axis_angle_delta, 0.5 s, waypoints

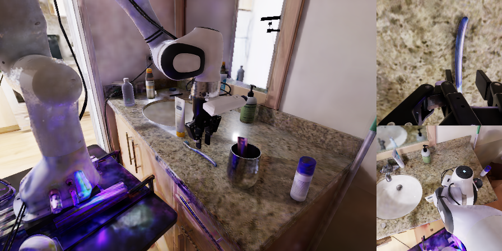R 342 -243 53, -1 -2 -100, -99 17 0, 36. Camera -87 -572 387, 66 61 -44, 68 -73 1

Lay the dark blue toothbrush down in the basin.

position: 0.1 0.7 -4.1; rotation: 0.89 -0.26 -0.37 1.6; gripper: 3.6
